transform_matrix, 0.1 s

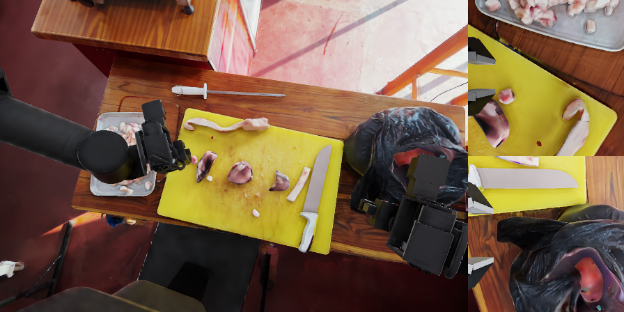R 323 -407 186, 21 -20 -96, -3 -98 19, 53. L 292 113 82, 0 -1 -100, 58 -81 0, 32. Camera 240 -70 734, 18 6 -98, 31 -95 0
right matrix: 0.976 -0.034 0.214 0.323 0.009 -0.980 -0.197 -0.407 0.217 0.194 -0.957 0.186; gripper: 0.053
left matrix: 0.812 0.584 -0.003 0.292 0.584 -0.812 -0.007 0.113 -0.007 0.005 -1.000 0.082; gripper: 0.032

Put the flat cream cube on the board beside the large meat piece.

right matrix: 0.976 -0.034 0.214 0.323 0.009 -0.981 -0.196 -0.407 0.216 0.193 -0.957 0.186; gripper: 0.054
left matrix: 0.877 0.481 0.006 0.301 0.481 -0.877 0.000 0.149 0.005 0.002 -1.000 0.081
